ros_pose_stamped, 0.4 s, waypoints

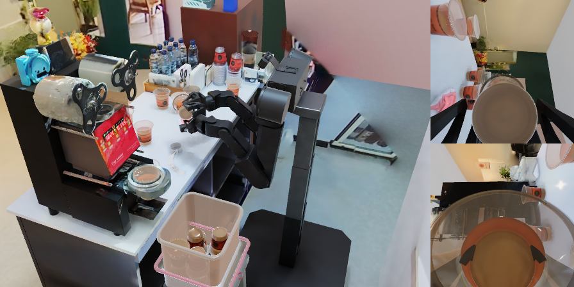R 429 94 212, 59 81 -1, -1 0 -100, 64. L 413 122 210, 91 -40 0, 0 0 100, 84. Camera -297 1525 1118, 31 -76 -56, -93 -38 0
right_pose: {position: {x: 0.4285, y: 0.0945, z: 0.2120}, orientation: {x: -0.674, y: 0.222, z: -0.215, w: 0.671}}
right_gripper: {position: 0.0642}
left_pose: {position: {x: 0.4126, y: 0.1221, z: 0.2100}, orientation: {x: 0.592, y: 0.386, z: 0.385, w: 0.594}}
left_gripper: {position: 0.0839}

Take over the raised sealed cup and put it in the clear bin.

right_pose: {position: {x: 0.4287, y: 0.0941, z: 0.2112}, orientation: {x: -0.675, y: 0.223, z: -0.215, w: 0.670}}
right_gripper: {position: 0.0230}
left_pose: {position: {x: 0.4137, y: 0.1215, z: 0.2121}, orientation: {x: 0.586, y: 0.387, z: 0.388, w: 0.596}}
left_gripper: {position: 0.0201}
